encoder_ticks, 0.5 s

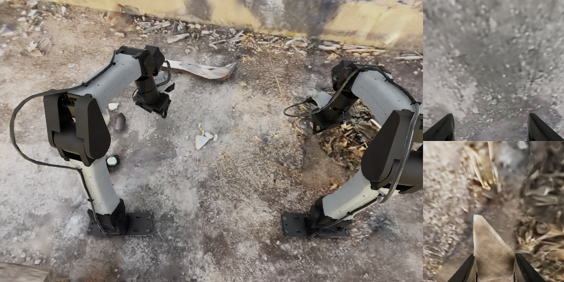R joints -9 99 76 -68 0 -29, 301 -356 98, -2 0 -100, 34 -94 -1, 29. L joints -15 115 98 -73 -1 11, 373 214 101, 1 1 -100, -43 -90 -2, 56. Camera -70 0 733, 46 2 -89, 1 -100 -2
1948,3171,2914,1269,2047,1723,29,1881,3359,3165,1219,2040,2170,56

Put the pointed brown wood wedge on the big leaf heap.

1764,3174,2948,1246,2055,1566,22,1763,3342,3153,1216,2038,2137,56
